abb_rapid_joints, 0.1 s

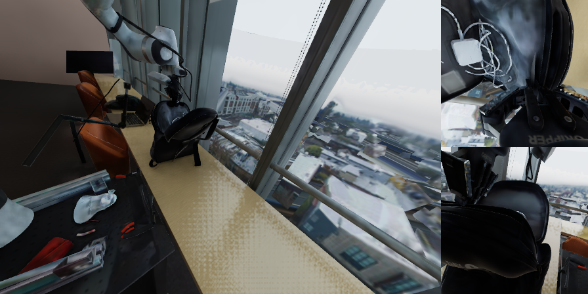R joints 17 17 15 -104 -6 135 13, 600 352 314, 23 14 -96, -36 93 5, 9. Camera 315 -433 522, 60 63 -49, 78 -58 21
MoveAbsJ [16.9,16.5,14.6,-104.1,-6.0,134.9,13.3], vmax, fine, tool0;
g_MoveTo 8.8;

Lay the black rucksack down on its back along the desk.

MoveAbsJ [18.4,15.8,12.6,-102.2,-6.6,132.2,25.2], vmax, fine, tool0;
g_MoveTo 0.1;
